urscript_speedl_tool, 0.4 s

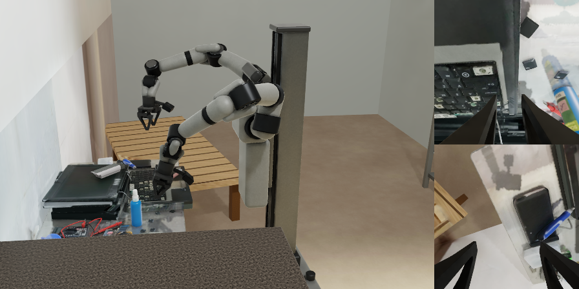R -293 678 2099, 0 100 0, -27 0 -96, 67. L -216 791 1644, -31 95 -2, 9 1 -100, 27. Base. Camera 855, 0 34 94, 100 0 0

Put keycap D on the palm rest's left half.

speedl(in_tool([0.000, 0.000, 0.000, 0.00, 0.00, 0.00]), a=5) # right
rq_move(62) # right
speedl(in_tool([-0.025, 0.109, 0.030, 0.12, -0.09, 0.34]), a=5) # left
rq_move(177) # left
set_base([0.000, 0.000, 0.000])
